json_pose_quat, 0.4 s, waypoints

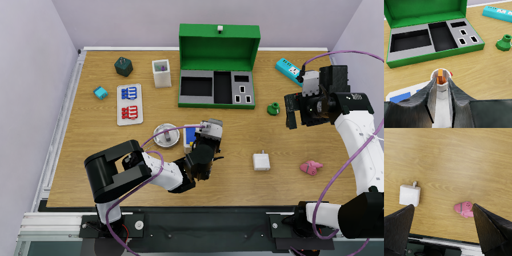R 287 -291 192, 52 11 -85, 21 -98 0, 82. L 294 -20 136, 97 -25 -2, -25 -97 -1, 15. Camera -172 50 947, 49 0 -87, 0 -100 0
{"right": {"position": [0.287, -0.291, 0.192], "rotation": [0.027, -0.956, -0.102, -0.274], "gripper": 0.082}, "left": {"position": [0.294, -0.020, 0.136], "rotation": [0.084, 0.709, -0.096, 0.694], "gripper": 0.015}}

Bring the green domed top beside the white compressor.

{"right": {"position": [0.403, -0.284, 0.114], "rotation": [0.020, -0.951, -0.278, -0.134]}, "left": {"position": [0.276, 0.101, 0.192], "rotation": [0.021, 0.737, -0.118, 0.665], "gripper": 0.054}}
